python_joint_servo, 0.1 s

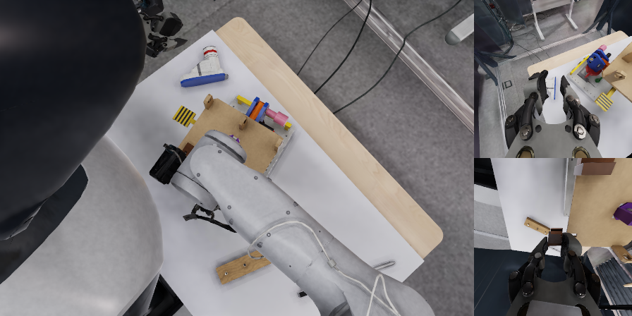R joints -14 -63 -12 -120 -32 -8 85, 227 -45 217, 4 0 -100, 96 29 4, 25. L joints 8 -11 42 -118 15 21 25, 374 269 250, 80 -37 -47, -42 -91 0, 22. Camera 142 -192 1115, 17 20 -96, 76 -65 0
right.servo_j([-0.240, -1.096, -0.203, -2.101, -0.560, -0.138, 1.481])
right.gripper.move(0.025)
left.servo_j([0.142, -0.196, 0.731, -2.055, 0.262, 0.367, 0.444])
left.gripper.move(0.022)

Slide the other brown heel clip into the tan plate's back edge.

right.servo_j([-0.155, -1.122, -0.267, -2.086, -0.507, -0.103, 1.431])
right.gripper.move(0.000)
left.gripper.move(0.023)
